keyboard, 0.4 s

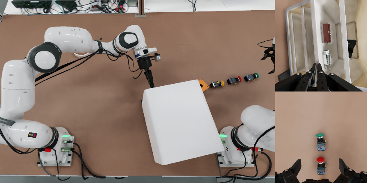R 733 861 471, 0 100 -1, 21 -1 -98, 90. L 64 866 349, 31 40 -86, 5 -91 -40, 8. Camera 1035, -2 94 35, 100 2 0

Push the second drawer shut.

R> d1 r1 L> d6 f1 s26 k3 e1 x1
